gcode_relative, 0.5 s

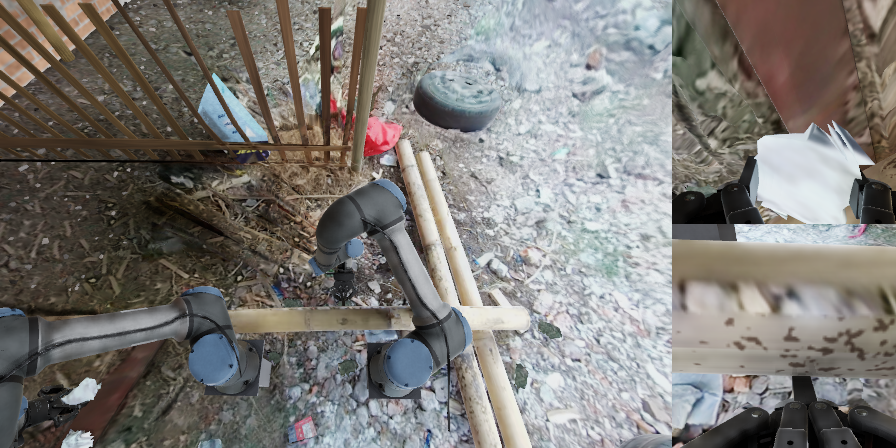R 263 -102 136, -86 -3 -51, -4 100 0, 0. L -92 802 235, 32 -28 -91, 66 75 -1, 58. Camera -81 -46 1445, 50 -1 -87, 2 -100 2

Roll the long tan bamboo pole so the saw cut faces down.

T1 G91 G1 X-21.3 Y-0.5 Z34.8 A0.0 B0.0 C0.0 S0.0
T2 G91 G1 X0.0 Y0.0 Z0.0 A0.0 B0.0 C0.0 S16.7
